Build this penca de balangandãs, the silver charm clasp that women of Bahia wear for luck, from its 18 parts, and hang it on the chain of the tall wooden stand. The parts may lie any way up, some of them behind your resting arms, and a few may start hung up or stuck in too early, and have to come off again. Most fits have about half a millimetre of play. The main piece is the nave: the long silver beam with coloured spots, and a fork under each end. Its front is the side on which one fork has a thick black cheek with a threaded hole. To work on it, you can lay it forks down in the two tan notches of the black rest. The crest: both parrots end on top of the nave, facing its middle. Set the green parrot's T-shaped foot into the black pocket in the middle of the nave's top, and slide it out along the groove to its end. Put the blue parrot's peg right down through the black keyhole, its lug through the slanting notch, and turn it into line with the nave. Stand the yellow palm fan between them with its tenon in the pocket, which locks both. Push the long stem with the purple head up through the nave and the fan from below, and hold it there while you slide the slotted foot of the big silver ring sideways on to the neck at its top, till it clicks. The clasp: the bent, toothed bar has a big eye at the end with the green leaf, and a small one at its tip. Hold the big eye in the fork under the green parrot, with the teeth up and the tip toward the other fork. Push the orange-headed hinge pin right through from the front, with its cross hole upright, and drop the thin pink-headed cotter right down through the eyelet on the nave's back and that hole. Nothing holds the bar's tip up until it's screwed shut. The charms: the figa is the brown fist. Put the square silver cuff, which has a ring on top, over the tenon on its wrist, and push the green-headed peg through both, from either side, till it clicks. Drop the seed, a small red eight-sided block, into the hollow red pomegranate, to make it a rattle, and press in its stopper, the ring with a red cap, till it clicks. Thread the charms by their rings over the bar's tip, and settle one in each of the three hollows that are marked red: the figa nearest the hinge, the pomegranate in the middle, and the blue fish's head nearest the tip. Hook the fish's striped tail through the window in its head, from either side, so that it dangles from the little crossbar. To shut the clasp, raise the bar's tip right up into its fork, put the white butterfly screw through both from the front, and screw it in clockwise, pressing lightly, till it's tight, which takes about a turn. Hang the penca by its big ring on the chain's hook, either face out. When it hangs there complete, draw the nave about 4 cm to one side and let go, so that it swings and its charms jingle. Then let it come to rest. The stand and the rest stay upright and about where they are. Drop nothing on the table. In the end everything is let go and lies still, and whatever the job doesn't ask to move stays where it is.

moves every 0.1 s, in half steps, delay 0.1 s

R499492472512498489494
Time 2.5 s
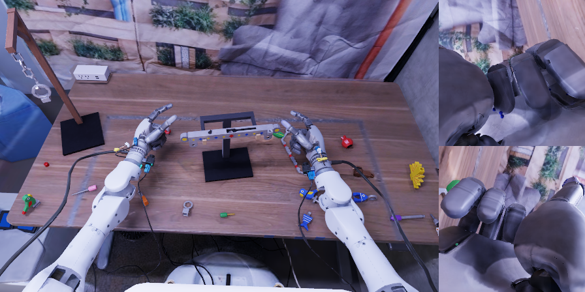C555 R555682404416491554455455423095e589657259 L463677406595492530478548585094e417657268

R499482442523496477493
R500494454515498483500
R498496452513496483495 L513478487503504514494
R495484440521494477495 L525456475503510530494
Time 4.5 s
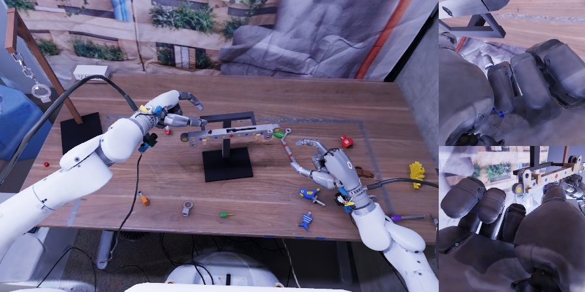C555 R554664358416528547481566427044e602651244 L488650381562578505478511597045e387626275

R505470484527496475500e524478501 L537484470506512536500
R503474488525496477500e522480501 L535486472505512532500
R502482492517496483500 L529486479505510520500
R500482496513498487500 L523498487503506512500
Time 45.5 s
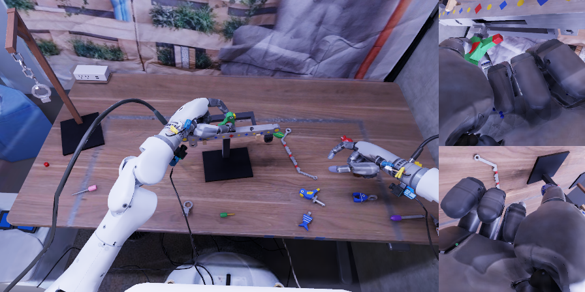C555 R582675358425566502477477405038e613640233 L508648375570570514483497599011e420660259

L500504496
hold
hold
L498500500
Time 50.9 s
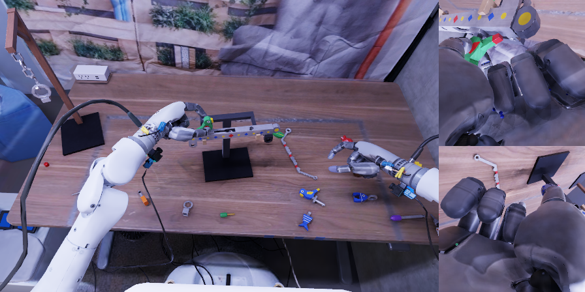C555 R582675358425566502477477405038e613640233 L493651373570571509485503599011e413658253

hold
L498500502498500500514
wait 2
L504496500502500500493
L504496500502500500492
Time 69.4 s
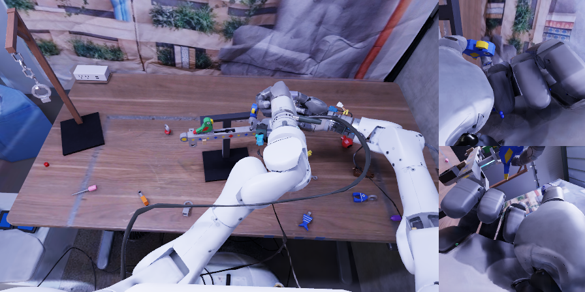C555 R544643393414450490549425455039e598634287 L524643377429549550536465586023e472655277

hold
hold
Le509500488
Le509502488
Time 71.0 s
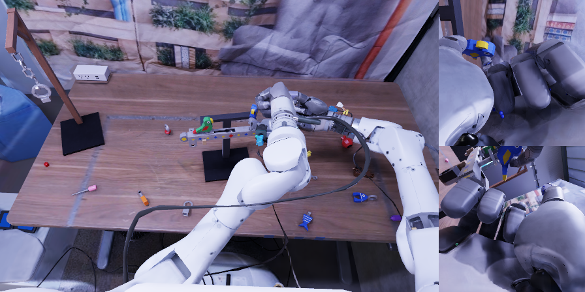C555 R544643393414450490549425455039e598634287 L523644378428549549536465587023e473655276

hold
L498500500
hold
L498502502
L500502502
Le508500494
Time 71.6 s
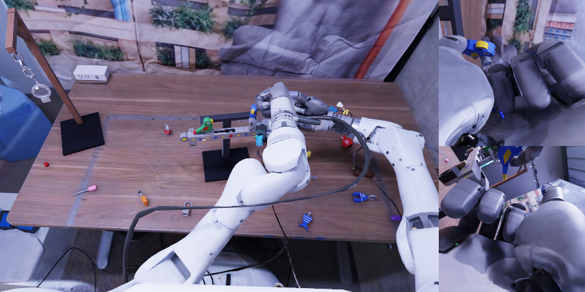C555 R544643393414450490549425455039e598634287 L523644377429549550536465586023e473655275

L500506502
L500510500
L500508500
hold
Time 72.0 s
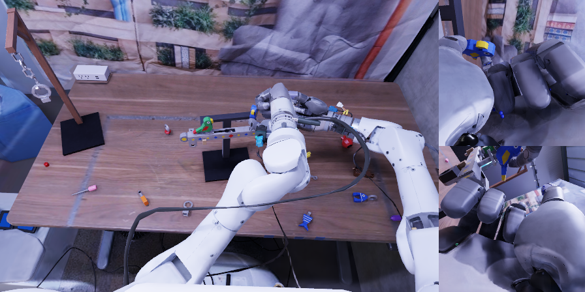C555 R544643393414450490549425455039e598634287 L523644378428549550536465586023e473655275

hold
hold
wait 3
L500510500
L500520498
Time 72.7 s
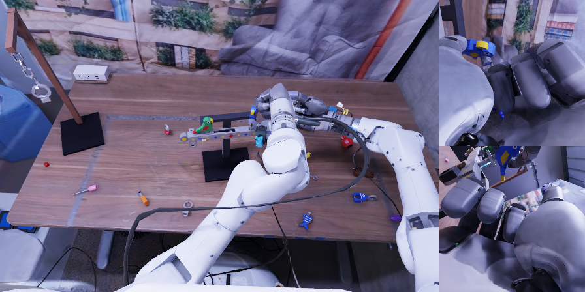C555 R544643393414450490549425455039e598634287 L523645378428549550536465586023e473656274

L500522498
L500520498
L500516500
L500516498
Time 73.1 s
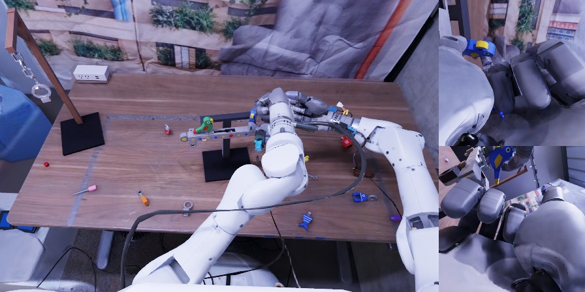C555 R544643393414450490549425455039e598634287 L523648378429549550536465586023e472656273

L498516498
L498512498
L498506500502516500490
L500502500502530500490
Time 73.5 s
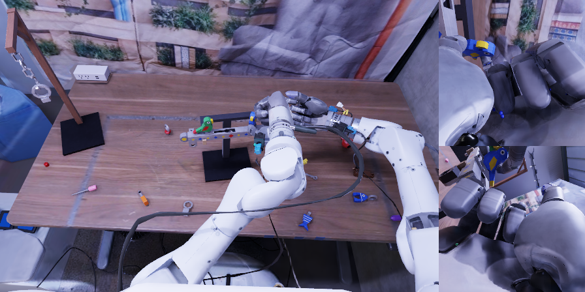C555 R544643393414450490549425455039e598634287 L524651377430549552538465585023e469658272

L494502498500536500490
L492502498500536500490
L492502498500536500490
L492502498500536500490
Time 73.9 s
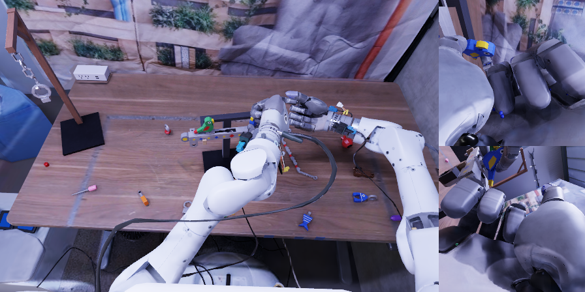C555 R544643393414450490549425455039e598634287 L524651377445549568558464573023e459661272

L492502500500536500490
L492502500500534500490e427496521
L490502500500534500490e427490527
L492502502500536500490
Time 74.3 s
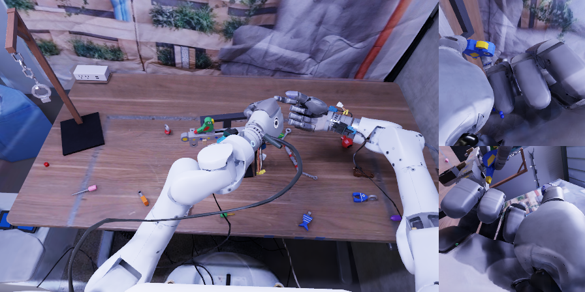C555 R544643393414450490549425455039e598634287 L524651377465550579574463556023e446661275

L490502502500536502490
L490502502500536502490
L490502502500536502490
L490502504500536500490
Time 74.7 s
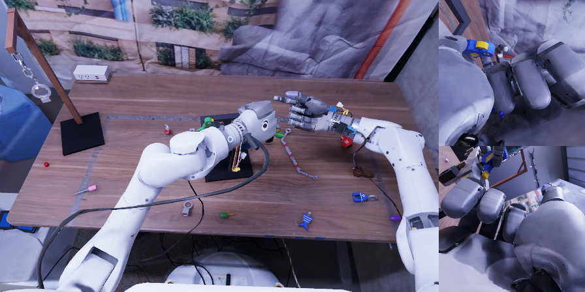C555 R544643393414450490549425455039e598634287 L524651376487550586586462535023e433657280

L490502504500534500490
L490502504500534502490
L492502504500520502490
L492502506500506502490
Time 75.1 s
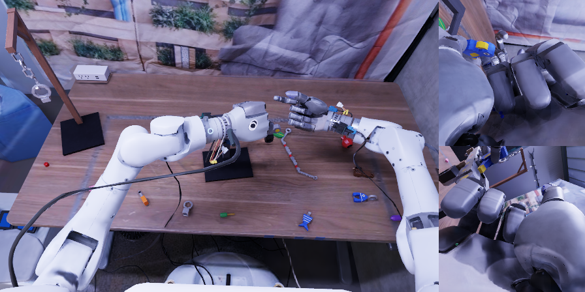C555 R544643393414450490549425455039e598634287 L524651376509550586591461513023e424652286

L496502504
L496502504
L496502502
L496502502
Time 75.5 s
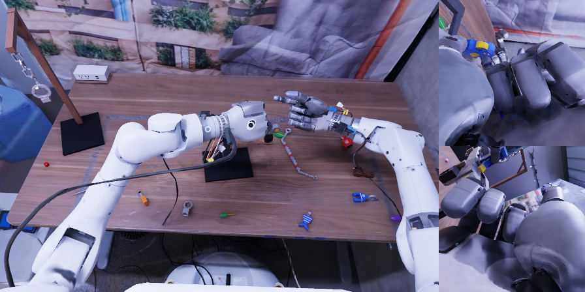C555 R544643393414450490549425455039e598634287 L524651376510550586592461511023e423651287

L496502502
L496502502
L496502502
L496502502
L498502502
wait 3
L498502502500500502514
hold
hold
L500502498500500500492
L502502498500500500490
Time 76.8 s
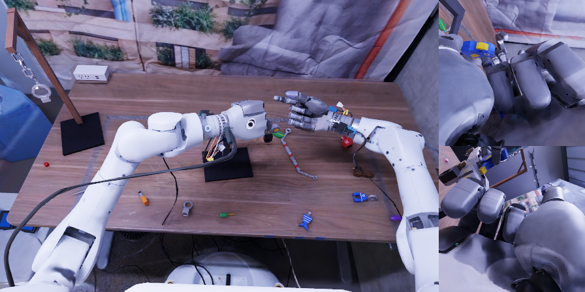C555 R544643393414450490549425455039e598634287 L523650377509549587592462512031e423650287

L502502498498500500495
hold
hold
hold
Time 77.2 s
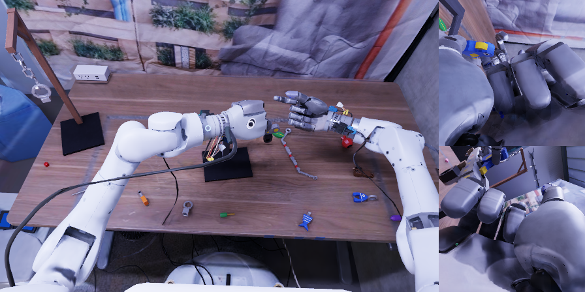C555 R544643393414450490549425455039e598634287 L523650377509550586592462512024e423650287

L498500498500500500509
L496498498500500500509
L496496498500500500512
L496494500500500500509
R528496495495504488500 L501490486500500498505
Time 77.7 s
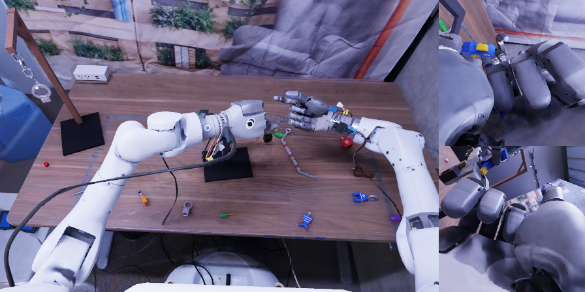C555 R544643393414450490549425455039e599634286 L522650377509550586592463512035e423650287

R558494489489508476500 L507484472
R558490489491508478500 L511484471
R555488487491508478500 L508474462498504496500
R559492483489510474500 L506464446494504492500
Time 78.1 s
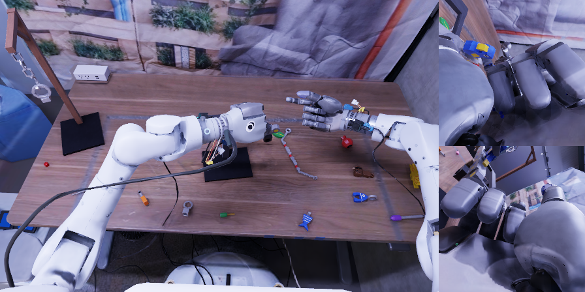C555 R553642391408461497536416459039e606630282 L522650373508551586592463513037e423651285

R554488490493508480500 L506464456498504492500
R553490488493508480500 L485468475489504484500e472492493
R561498485489510474500 L465470482479506477500e456484494
R554492490493508478500 L460476500483502485500
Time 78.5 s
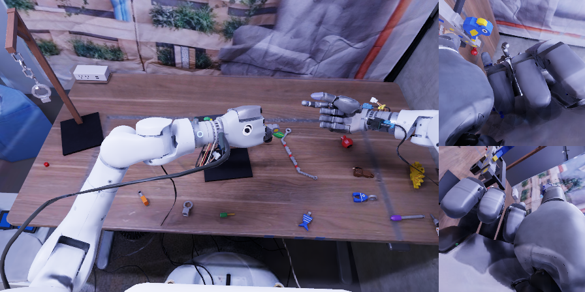C555 R564642388403476506520409464039e612625278 L520645366514556581590458514037e421651283

R552494490493506478500 L458478498481500485500
R559502487489508472500 L456472490477502477500
R552498492493508478500 L462476498483498483500
R548498492495508478500 L460480496483498483500e465488484
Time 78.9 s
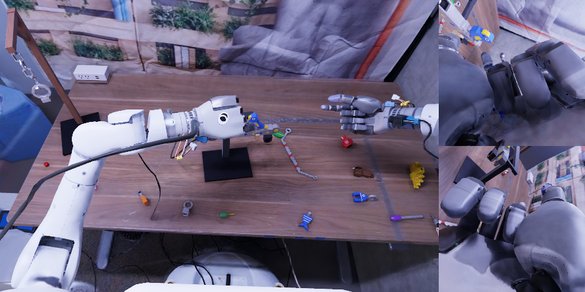C555 R576643386401493512502405469039e617618275 L511642365521566572585451520037e414649282

R559508487491510472500e525454483 L459474486477500477500e459484480
R552504492493508478500e523454485 L460482496481496483500
R552508490493506476500 L462484496481496483500
R557518487491508472500 L459478488477496477500
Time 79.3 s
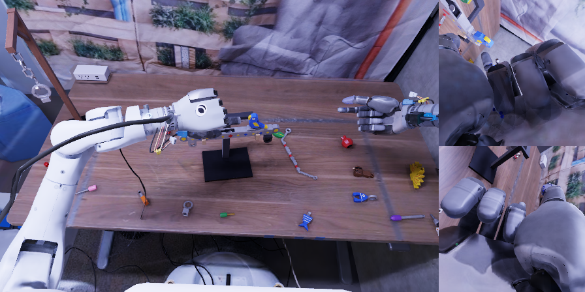C555 R586644384402510518486404475039e621611272 L503640363528572563578445529037e408647279

R550510490493508478500 L464482496483496483500
R546510490495506478500 L464486494483494483500
R557518487493508472500 L459480488479494477500
R550514492495508476500 L464484492483494481500
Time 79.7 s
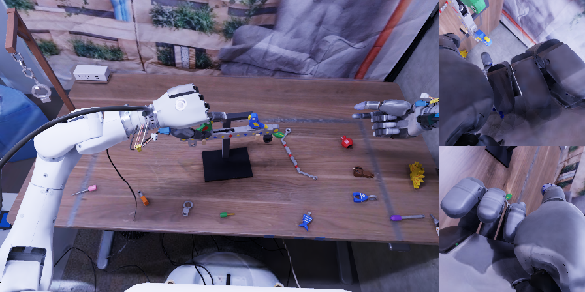C555 R597648382406527523468407481039e623607270 L496637361536577553570440539037e405646274

R546514490495506478500e510472492 L464488494481492483500
R555522487493508474500e510470492 L461484488477492479500
R552518490493508476500 L466486492483494483500
R546520490493506476500 L464490492483492483496
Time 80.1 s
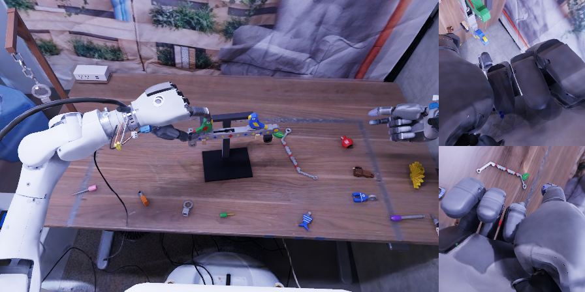C555 R608652380414544527452413488039e625603269 L488635360543579544560439551037e401646268

R554524490495506472500 L459484490479490477500
R548520490495506476500 L466488492481490481500
R546524488495506478500 L466492492481490483500
R553532488495506474500 L461488488481490479500
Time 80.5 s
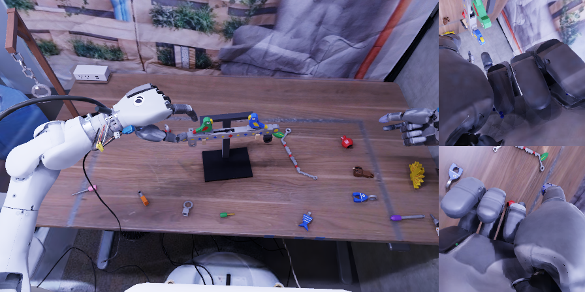C555 R618656378424559528437422493039e625601268 L480634358549579537550440563036e399646261

R547528488495506476500 L465490490483490483500
R546530488493506476500 L466494492481490483500
R551536488493506474500e502496498 L461488488481488479500
R544532490495506478500e502496496 L465490490483490483500
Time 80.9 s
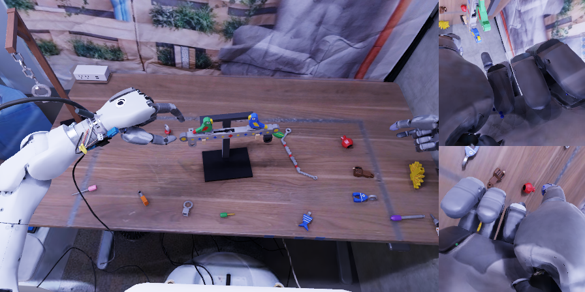C555 R629662376437572529424435500039e625602268 L473633357556577530538444573036e397646254

R546532488495506476496 L465494490483490483500e490494458
R552538490495506474500 L461492490481488481500
R544540488495504476500 L463494490481488483500
R542544488495504478500 L463494488481488483500
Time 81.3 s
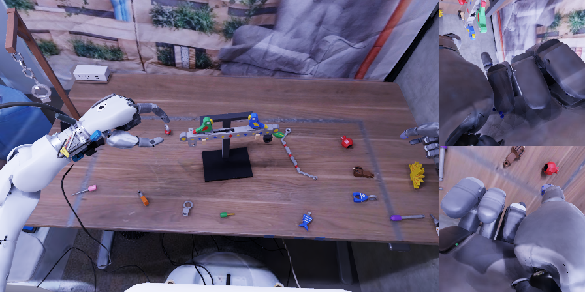C555 R640668374453583530414449505037e625603268 L465633355562574525526450583036e396645246

R546546488495504474500 L461492488481488481500
R544544488497504476500 L461494490483488483500
R542550488495504478500e498514500 L459496490483488483500
R547552488495506476500e496516502 L458496490481488481500
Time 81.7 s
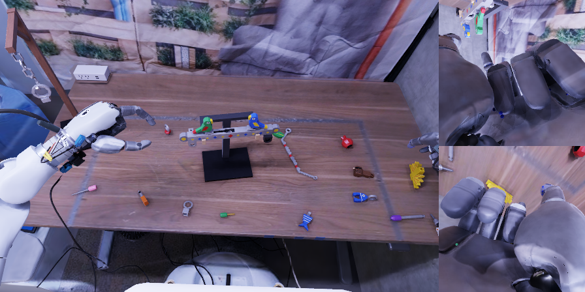C555 R648676372467590529408463509037e624607267 L458633353567571521516459590036e395644239

R549550486495506476500 L458498490481488483500
R546552488497504476500 L456498490481488483500
R547558486495504476500 L452498490481488483500
R545560484495504476500 L450500492481488483500
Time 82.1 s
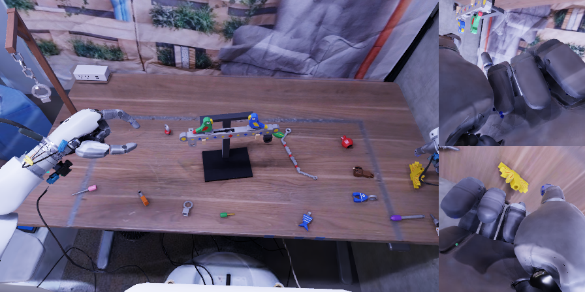C555 R659684370484595528403480513037e623611268 L449634352573566517505470595036e395643232

R538564490495504480500 L442502493481488483495
R532572497497504484500 L434504493479486481495
R524566499497502488500 L436504495481488483500
R512538495498502494500e493506512 L434504499483490487500
